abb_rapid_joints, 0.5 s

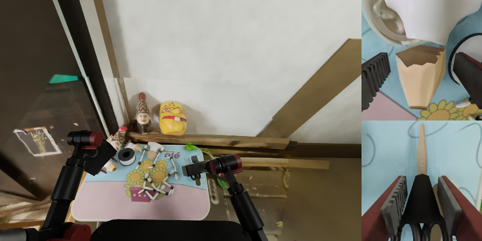R joints 123 -105 -102 -65 -6 68 0, 556 -90 31, 52 15 -84, 29 -96 1, 29. L joints -111 -107 90 -89 13 94 -57, 551 331 38, 26 -8 -96, 80 -54 26, 61. Torso joints 44. Base. Camera 104 -3 739, 76 -2 -65, 0 -100 4
T_ROB_R: MoveAbsJ [123.4,-105.3,-101.8,-65.2,-6.5,68.3,-0.1], vmax, fine, tool0;
T_ROB_R: g_MoveTo 28.6;
T_ROB_L: MoveAbsJ [-110.6,-107.5,89.7,-88.5,12.8,94.2,-57.4], vmax, fine, tool0;
T_ROB_L: g_MoveTo 60.7;
Set_torso [44.0];
Set_base [0.0,0.0,0.0];

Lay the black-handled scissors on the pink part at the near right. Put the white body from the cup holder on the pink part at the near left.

T_ROB_R: g_MoveTo 0.0;
T_ROB_L: MoveAbsJ [-110.6,-107.3,89.6,-87.2,12.7,92.9,-57.7], vmax, fine, tool0;
T_ROB_L: g_MoveTo 60.4;
Set_base [-0.2,0.0,0.0];
